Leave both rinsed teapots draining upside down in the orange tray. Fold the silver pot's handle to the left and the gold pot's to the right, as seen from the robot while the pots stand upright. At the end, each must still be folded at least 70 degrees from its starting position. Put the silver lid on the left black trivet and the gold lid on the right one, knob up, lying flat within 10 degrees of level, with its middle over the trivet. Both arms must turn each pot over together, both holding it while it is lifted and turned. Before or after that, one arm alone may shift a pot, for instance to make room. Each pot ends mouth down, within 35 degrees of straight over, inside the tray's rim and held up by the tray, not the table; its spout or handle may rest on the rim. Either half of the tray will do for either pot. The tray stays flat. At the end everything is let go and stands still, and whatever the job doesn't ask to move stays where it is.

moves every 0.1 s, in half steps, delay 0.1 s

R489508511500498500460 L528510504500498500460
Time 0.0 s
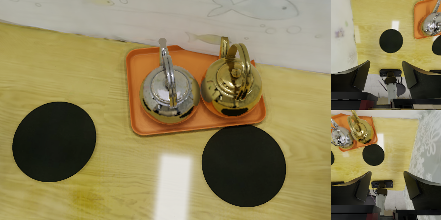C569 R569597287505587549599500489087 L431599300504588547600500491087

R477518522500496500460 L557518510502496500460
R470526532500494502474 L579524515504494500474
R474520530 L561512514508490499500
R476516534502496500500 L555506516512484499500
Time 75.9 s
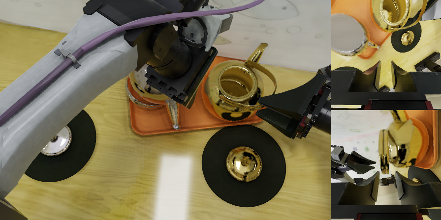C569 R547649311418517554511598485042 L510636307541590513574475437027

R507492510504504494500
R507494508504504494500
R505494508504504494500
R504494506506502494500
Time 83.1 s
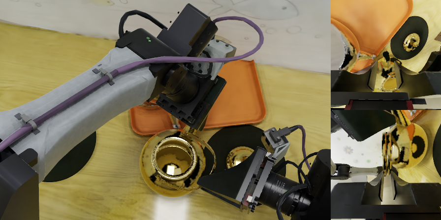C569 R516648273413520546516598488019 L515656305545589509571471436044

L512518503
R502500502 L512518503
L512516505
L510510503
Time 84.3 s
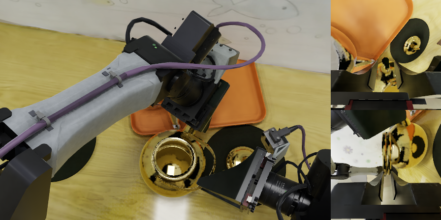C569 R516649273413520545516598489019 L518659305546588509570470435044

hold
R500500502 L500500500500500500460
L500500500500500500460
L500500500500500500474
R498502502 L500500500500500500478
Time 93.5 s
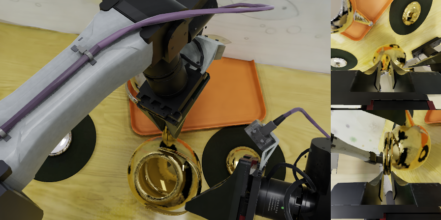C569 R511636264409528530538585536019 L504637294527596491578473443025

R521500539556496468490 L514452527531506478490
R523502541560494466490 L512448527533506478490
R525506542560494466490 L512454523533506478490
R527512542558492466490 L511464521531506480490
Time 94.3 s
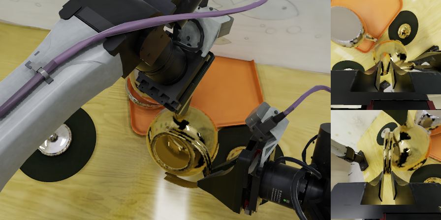C569 R517638274415535538552549571019 L507628302543589516571478433025

R538514556560486462490 L513480519533502478490
R540514557559484460490 L513482519533502478490
R542514559559482460490 L513486517531500480490
R542512561559482458490 L513488517531500480490
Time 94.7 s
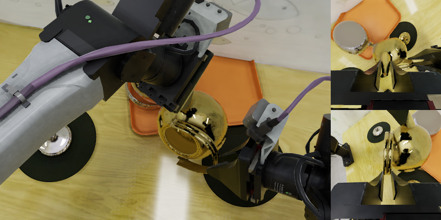C569 R521642281417539540551525582019 L508628305550582528569481430024

R544512563559482458490 L515494515531500480490
R544512561559480456490 L515498513531500480490
R546510563557480456490 L515502513531498480490
R546508563557480454490 L517504513531498480490
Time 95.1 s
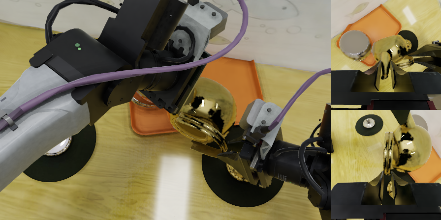C569 R526645288420544541545498589019 L510629307557573538568484429024

R546508563557482454490 L519508513529498480490
R546508561555482454490 L519512513529496480490
R546506563557482454490 L521514513529496480490
R547502567559482452490 L521514517531494480490
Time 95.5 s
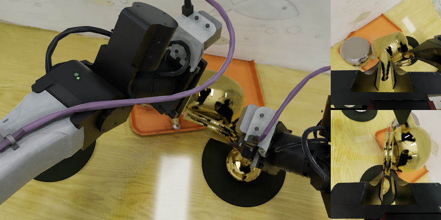C569 R532649294425550543535475590019 L511634309562564545567487427024

R547498569561484452490 L523512520531492478490
R545496571563484452490 L526512522530490476490
R543496571563484454490 L526514522530490476490
R541498567561486454490 L525520520530490476490
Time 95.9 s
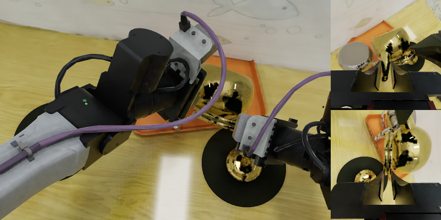C569 R538652301433555549522451585019 L514638312565553554568490427024

R540504561561488454490 L527528520528492476490
R542510557559490454490 L531536518524494476490
R540512553555490456490 L531538518522494476490
R538506552553490456490 L529532518520494477490
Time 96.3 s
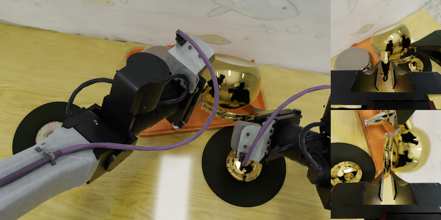C569 R544656307440556558508433574019 L517646315568542560569493428024

R533502548551492460490 L527526516520494477490
R531502542548494463490 L525522514520496477490
R524508534542494467490 L523520508519496479490
R520508531536496471490 L519516507517496481490
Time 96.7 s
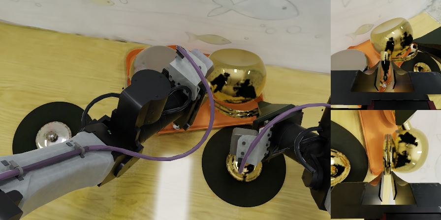C569 R548659312446554564496422562019 L520653318570533564569494428024

R516504525532496476490 L516510503513496483490
R511502519527498480490 L512504499511498485490
R509502515523498484490 L510500495509498487490
R507506510519498487490 L509502491507498487490
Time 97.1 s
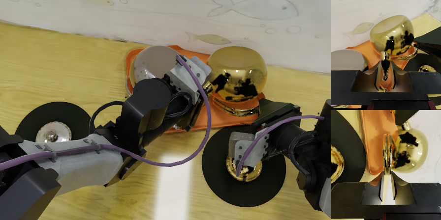C569 R549662315448552568490418556019 L521657320570529566570494429024

R507508508515500489490 L507504489505498490490
R506510506513500489490 L507504487505500490490
R506514502511500489490 L507506487503500490490
R506512500509500491490 L507504485503500490490
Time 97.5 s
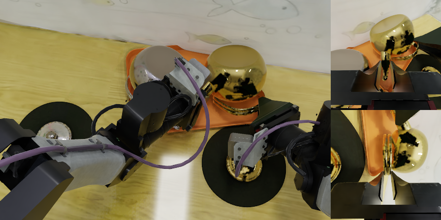C569 R549663316449551569487416553019 L521659321569527567570495429024

R504510496508502493490 L507502481501502492490
R504510494506502494490 L507500479501502492490
R504508494504502494490 L507498479499502492490
R504508494504502494490 L507498479499502492490
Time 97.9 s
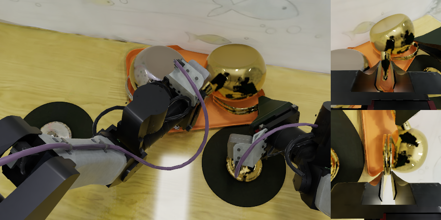C569 R550663316449550570486415551019 L521659321569526567571495429024

R504508494504502496490 L507498479500502494490
R504508496504504496490 L509496483500502494490
R506506498 L509496487500504494490
R506506500 L509494489500504494490
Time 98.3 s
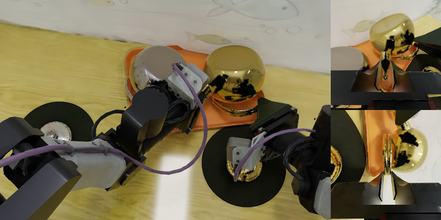C569 R549664316449549571485414549019 L521660320569525568571495430024

R506504502 L509494491500504496490
R506504502 L511492491500504496490
R506504502 L510492493500506496490
R506504502 L510492493500506496490
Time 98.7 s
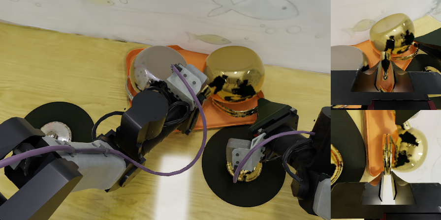C569 R549664315449549571485414548019 L521660320568525569572494431024

R506504502 L510494493500506496490
R506504502 L510492493502506498490
R504504500 L510494493502506498490
R504504500 L510494495502506498490
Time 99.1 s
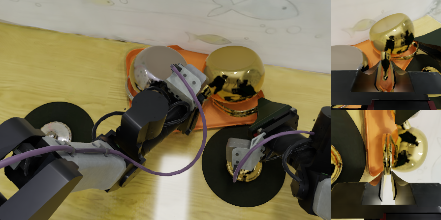C569 R549664316450549571485414548019 L521660320568525568572493431024

R502504500 L508494495
R502504498 L508494495
R500504498 L506494496
R500504498 L506496498
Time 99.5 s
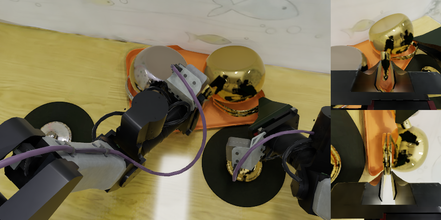C569 R550663316451549572485414548019 L521660319569524568571493430024

R498504496 L504496498
R498504496 L504496498
R498504496
R498504496
